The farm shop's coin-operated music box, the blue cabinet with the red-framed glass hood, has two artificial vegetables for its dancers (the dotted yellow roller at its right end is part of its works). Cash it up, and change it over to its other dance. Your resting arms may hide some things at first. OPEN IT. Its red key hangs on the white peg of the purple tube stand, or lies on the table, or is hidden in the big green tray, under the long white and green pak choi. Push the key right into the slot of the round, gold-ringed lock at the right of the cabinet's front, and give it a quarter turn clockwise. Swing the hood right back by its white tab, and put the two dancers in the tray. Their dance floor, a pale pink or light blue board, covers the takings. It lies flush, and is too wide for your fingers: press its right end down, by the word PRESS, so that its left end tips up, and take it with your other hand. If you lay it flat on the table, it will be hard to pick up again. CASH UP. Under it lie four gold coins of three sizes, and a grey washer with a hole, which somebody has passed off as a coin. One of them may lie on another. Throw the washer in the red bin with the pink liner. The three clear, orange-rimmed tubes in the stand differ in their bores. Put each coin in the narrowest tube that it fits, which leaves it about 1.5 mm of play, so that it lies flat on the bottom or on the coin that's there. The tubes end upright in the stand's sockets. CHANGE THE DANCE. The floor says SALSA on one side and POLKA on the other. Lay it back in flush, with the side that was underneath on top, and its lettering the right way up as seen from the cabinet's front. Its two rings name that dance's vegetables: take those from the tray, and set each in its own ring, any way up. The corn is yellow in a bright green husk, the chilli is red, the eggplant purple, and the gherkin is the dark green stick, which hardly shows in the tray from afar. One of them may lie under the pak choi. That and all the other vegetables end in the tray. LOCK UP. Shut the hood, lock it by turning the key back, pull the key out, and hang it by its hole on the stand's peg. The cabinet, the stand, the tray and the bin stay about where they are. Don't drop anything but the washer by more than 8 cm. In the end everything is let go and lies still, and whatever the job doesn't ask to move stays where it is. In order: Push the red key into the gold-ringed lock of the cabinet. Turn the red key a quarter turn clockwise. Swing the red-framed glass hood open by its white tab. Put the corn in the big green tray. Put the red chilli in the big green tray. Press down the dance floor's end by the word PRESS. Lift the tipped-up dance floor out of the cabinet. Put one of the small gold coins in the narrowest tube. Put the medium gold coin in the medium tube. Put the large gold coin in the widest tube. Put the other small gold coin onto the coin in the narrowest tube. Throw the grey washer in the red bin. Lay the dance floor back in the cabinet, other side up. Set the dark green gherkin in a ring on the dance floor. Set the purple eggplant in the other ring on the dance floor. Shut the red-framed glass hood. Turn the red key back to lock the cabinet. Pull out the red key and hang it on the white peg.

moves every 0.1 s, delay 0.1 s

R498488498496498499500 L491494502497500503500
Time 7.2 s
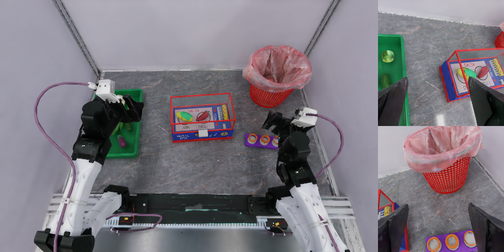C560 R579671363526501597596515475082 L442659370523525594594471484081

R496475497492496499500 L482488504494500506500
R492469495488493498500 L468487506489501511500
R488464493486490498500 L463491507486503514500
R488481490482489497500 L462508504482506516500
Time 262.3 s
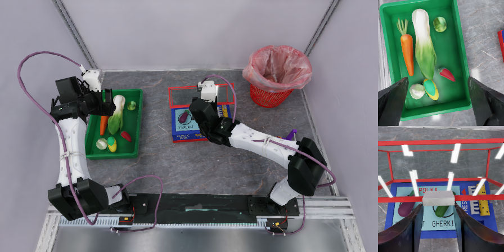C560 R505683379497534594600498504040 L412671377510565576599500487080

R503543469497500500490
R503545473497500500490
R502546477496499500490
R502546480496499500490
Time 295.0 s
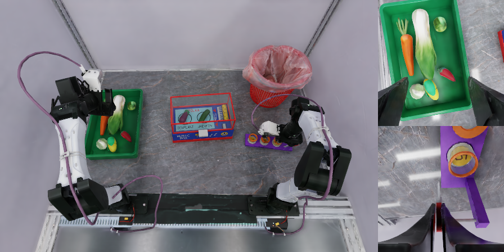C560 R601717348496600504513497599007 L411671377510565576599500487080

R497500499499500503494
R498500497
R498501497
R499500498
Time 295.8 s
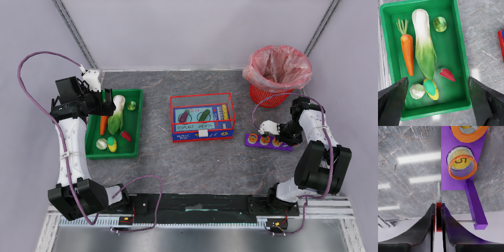C560 R600717347493600503513498599007 L411671377510565576599500487080

R503500502501500499494
R506500504502501498494
R506500504502501498494
R505500508504500497494
R505500511505500497494
R504500511505500497494
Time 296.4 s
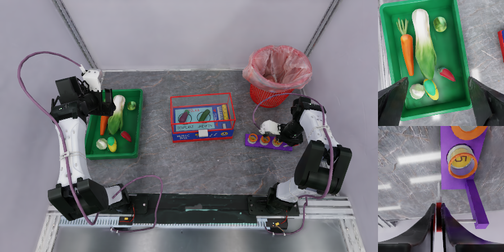C560 R601717348493600504514497599007 L411671377510565576599500487080

R504500512505500497494
R504500513506500498494
R504500511505499498494
R503500509504499498494
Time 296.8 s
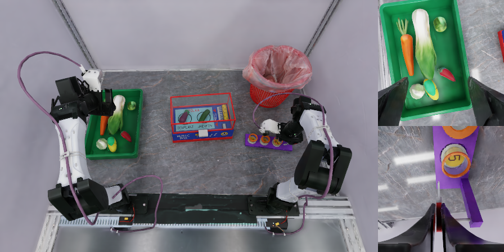C560 R602717350494600507514494599007 L411671377510565576599500487080

R502500507503500498494
R502500506503500498494
R502500506503500498494
R502500505503499499494
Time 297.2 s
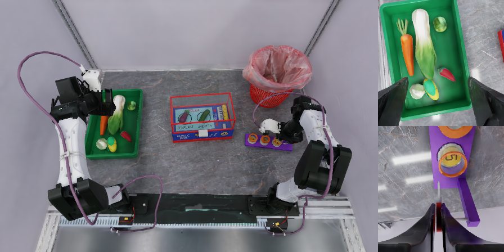C560 R602717350494600508514493599007 L411671377510565576599500487080

R502500504
R501500503
R501500502
hold
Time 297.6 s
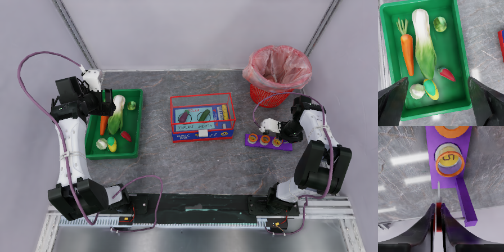C560 R602717351494599509513492599007 L411671377510565576599500487080

hold
hold
hold
hold
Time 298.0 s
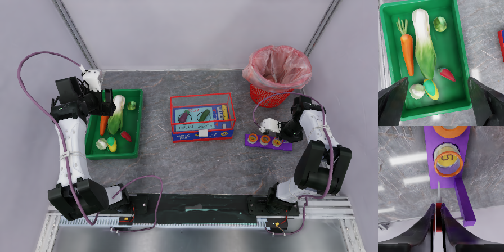C560 R602717352494599509513491599007 L411671377510565576599500487080

R501501502501501499494
R501501505503501499494
R502501508504501499494
R502501510505501500494
R501502507503501500494
